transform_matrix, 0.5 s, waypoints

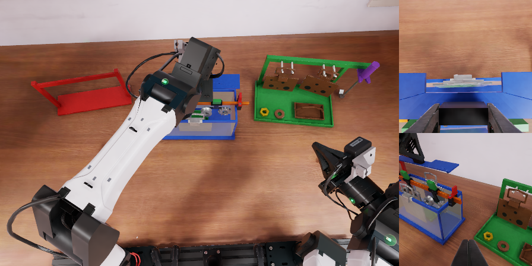R 233 -238 253, 85 48 -21, 49 -87 0, 0. L 423 32 228, 61 -8 -79, -6 -100 6, 36. Camera 72 27 797, 35 -1 -94, -4 -100 0
right matrix: 0.180 0.495 0.850 0.233 0.106 -0.869 0.483 -0.238 0.978 0.004 -0.209 0.253; gripper: 0.000
left matrix: 0.790 -0.060 0.610 0.423 -0.013 -0.997 -0.082 0.032 0.613 0.057 -0.788 0.228; gripper: 0.036

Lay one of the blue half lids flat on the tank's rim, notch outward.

right matrix: 0.178 0.496 0.850 0.233 0.105 -0.868 0.485 -0.238 0.978 0.004 -0.206 0.252
left matrix: 0.798 -0.042 0.601 0.433 -0.002 -0.998 -0.068 0.031 0.602 0.053 -0.796 0.220; gripper: 0.000
